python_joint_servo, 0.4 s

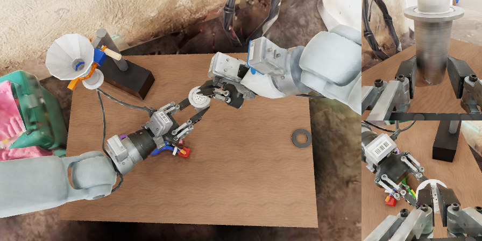R joints 20 24 -93 98 49 3 -33, 394 -160 283, 12 70 -71, 99 -17 0, 8. L joints 36 -65 62 -76 -34 -26 -20, 395 -157 192, 61 -78 -17, -79 -61 0, 34. Camera 147 -199 967, 26 11 -96, 3 -99 -11
right.servo_j([0.354, 0.410, -1.622, 1.717, 0.863, 0.051, -0.573])
right.gripper.move(0.008)
left.servo_j([0.637, -1.138, 1.085, -1.326, -0.597, -0.456, -0.343])
left.gripper.move(0.034)

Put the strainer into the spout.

right.servo_j([0.357, 0.407, -1.622, 1.718, 0.863, 0.051, -0.575])
right.gripper.move(0.023)
left.gripper.move(0.020)
